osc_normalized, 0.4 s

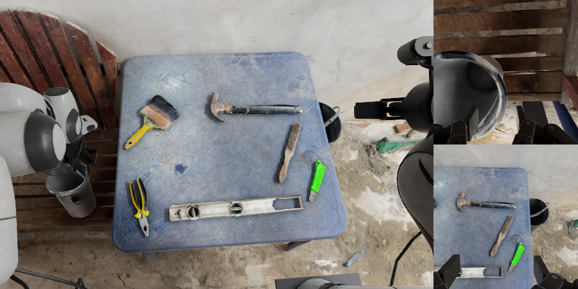R 350 -359 529, 49 -1 -87, 0 -100 1, 88. L 520 420 -114, -36 6 -93, -8 -100 -3, 50. Camera 78 -11 1005, 42 -7 -91, -7 -100 5

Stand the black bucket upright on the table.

[0.000, 0.000, 0.000, 0.000, 0.000, 0.000, -1.00, -0.061, 0.009, -0.142, -0.007, -0.008, 0.003, -0.12]
